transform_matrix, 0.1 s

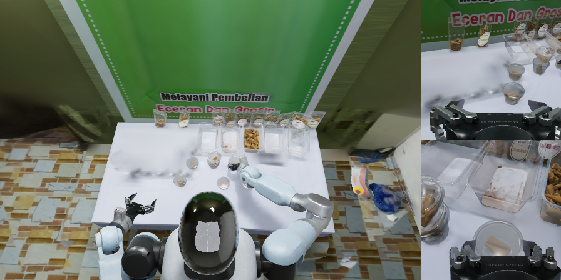R 591 -119 41, 61 20 -77, 32 -95 1, 74. L 297 328 245, 78 -23 -59, -27 -96 1, 104. Camera -86 -18 1441, 51 3 -86, 3 -100 -2
right matrix: 0.725 0.319 0.611 0.591 0.249 -0.948 0.201 -0.119 0.643 0.007 -0.766 0.041; gripper: 0.074
left matrix: 0.569 -0.273 0.775 0.297 -0.150 -0.962 -0.229 0.328 0.808 0.014 -0.588 0.245; gripper: 0.104

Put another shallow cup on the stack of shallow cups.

right matrix: 0.725 0.319 0.610 0.591 0.249 -0.948 0.199 -0.119 0.642 0.008 -0.767 0.040; gripper: 0.064
